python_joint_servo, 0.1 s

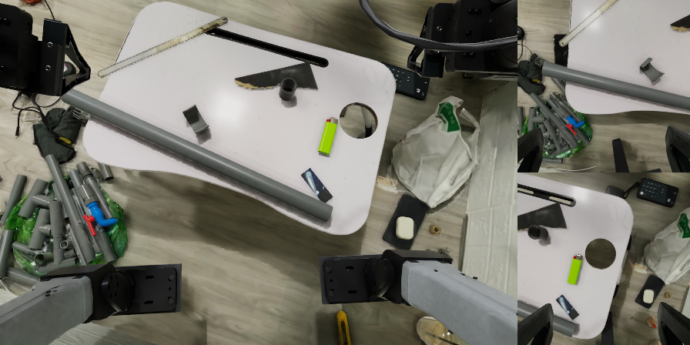R joints -4 77 87 -79 -1 0, 276 -248 258, 35 -1 -94, -7 -100 -2, 79. L joints 2 79 90 -81 5 14, 280 228 268, 35 -7 -94, -22 -97 -1, 92. Camera 74 -4 569, 22 -3 -97, -4 -100 2
right.servo_j([-0.071, 1.346, 1.514, -1.385, -0.016, 0.002])
right.gripper.move(0.079)
left.servo_j([0.037, 1.372, 1.569, -1.416, 0.083, 0.252])
left.gripper.move(0.092)

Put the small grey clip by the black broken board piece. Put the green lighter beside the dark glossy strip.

right.servo_j([0.012, 1.356, 1.433, -1.346, 0.030, 0.139])
right.gripper.move(0.072)
left.servo_j([-0.061, 1.413, 1.520, -1.360, 0.052, 0.307])
left.gripper.move(0.091)
